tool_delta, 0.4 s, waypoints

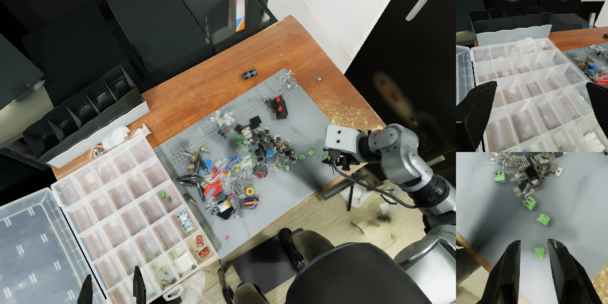R 223 700 207, -49 86 11, 23 1 97, 23. L -212 593 -49, -14 25 96, 99 -6 16, 82. Camera 748, -1 96 30, 100 1 0

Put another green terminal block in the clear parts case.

R488507497498500503501 L500500500
